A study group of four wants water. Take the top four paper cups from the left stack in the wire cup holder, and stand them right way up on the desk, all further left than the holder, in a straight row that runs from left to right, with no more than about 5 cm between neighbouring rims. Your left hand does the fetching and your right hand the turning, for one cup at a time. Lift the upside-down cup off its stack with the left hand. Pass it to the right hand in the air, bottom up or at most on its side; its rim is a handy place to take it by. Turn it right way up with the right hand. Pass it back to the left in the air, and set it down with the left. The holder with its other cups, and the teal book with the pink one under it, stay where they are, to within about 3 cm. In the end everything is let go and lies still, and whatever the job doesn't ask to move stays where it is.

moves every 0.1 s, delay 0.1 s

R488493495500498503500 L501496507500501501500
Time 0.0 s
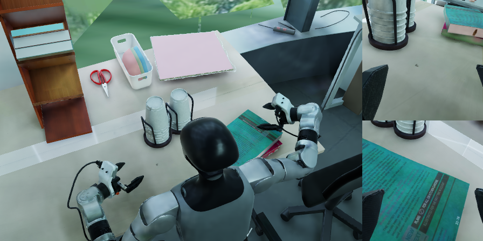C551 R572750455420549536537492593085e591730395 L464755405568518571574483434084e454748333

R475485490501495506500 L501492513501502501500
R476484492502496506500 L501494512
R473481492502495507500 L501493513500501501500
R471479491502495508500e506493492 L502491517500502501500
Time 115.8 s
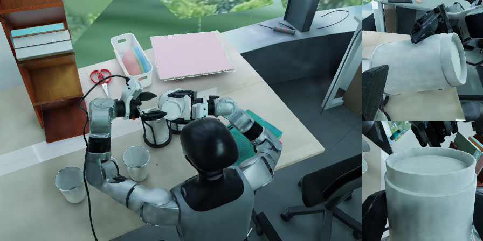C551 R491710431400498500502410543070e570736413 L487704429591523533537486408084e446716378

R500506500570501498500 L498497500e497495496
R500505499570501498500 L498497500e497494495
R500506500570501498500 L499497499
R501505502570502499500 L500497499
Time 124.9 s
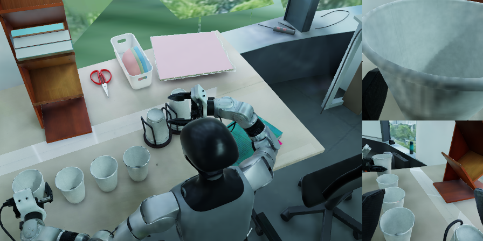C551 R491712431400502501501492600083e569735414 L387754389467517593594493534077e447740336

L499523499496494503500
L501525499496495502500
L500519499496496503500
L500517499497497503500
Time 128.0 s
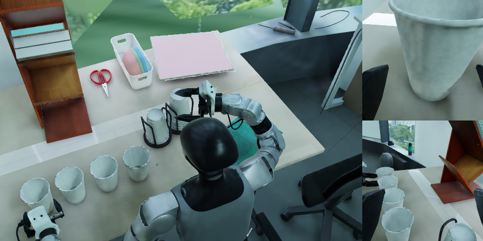C551 R498706431400501502502491600083e573732414 L391764378454519587588498547084e456747328

R510496501 L510473488
R509497501 L506473492
R508497502 L505474493
R507498501 L503476494
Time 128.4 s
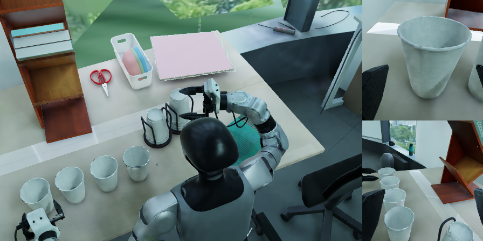C551 R500704431400501501501490600083e575731413 L393757375454518587588497547084e459745322

R505499502 L502483495
R506499501 L502487495
R506500502 L502489496
R506499502 L502490496
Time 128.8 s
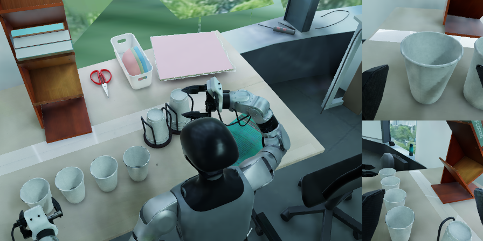C551 R502703430400501501501490600083e576730413 L394751374455517588588497547084e459743319

R505500502 L502490496
R505500502 L501491495
R506500502 L501491495
R505500502 L501493496
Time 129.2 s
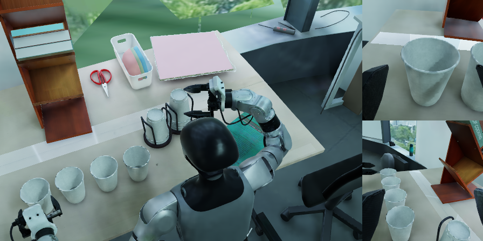C551 R504702430400501501501490600083e577729412 L394747373455517588589497546084e459741318

R503501502 L501496497
R501502502 L501499497
R501502502 L501500497
R501502502 L501500497
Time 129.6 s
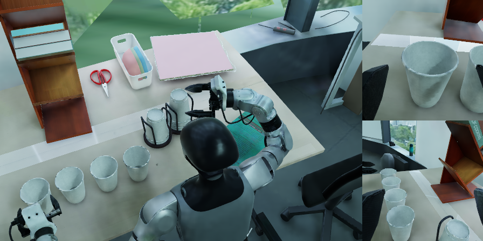C551 R504702431400501501501490600083e577729412 L394746373455516588589497546084e459741318

R501502501 L501500497
R501502501 L500501497
R501502502 L500501497
R501503502 L500501497
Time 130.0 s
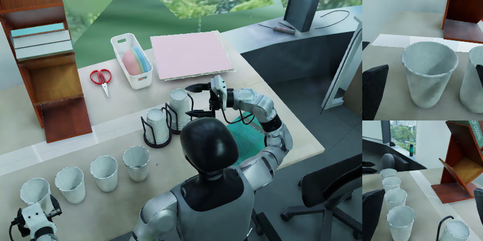C551 R505701430400501501501491600083e577729412 L395746373455516588589497546084e459741318

R500503502 L500501497
R500503502 L500501497
R500503502 L500501497
R501503502
R501503502
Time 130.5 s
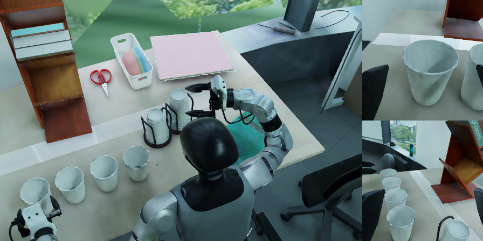C551 R505701430400501501501491600083e577729412 L395746373455518587589498546084e459740317

R500503502
R500503502
R500503502
R501503502
R501503502
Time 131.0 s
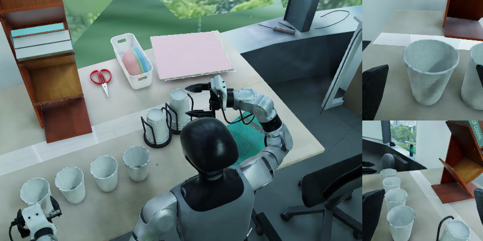C551 R505701430400501501501491600083e577729412 L395746372455518587589498546084e459740317

R501503502
R500503502
R500503502
R501503502
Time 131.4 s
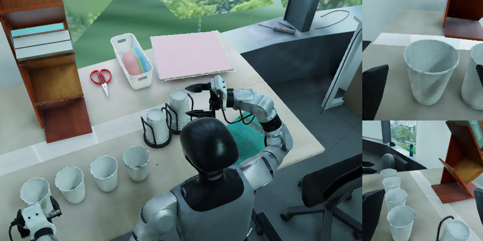C551 R505701430400501501501491600083e577729412 L395746372455518587589498546084e459740317

R501503502
R501503502
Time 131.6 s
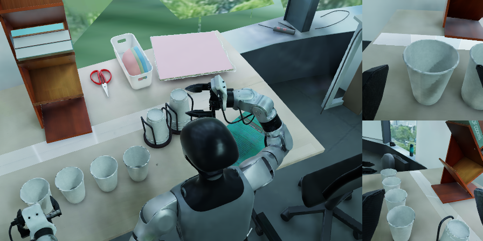C551 R505701430400501501501491600083e577729412 L395746372455518587589498546084e459740317

done
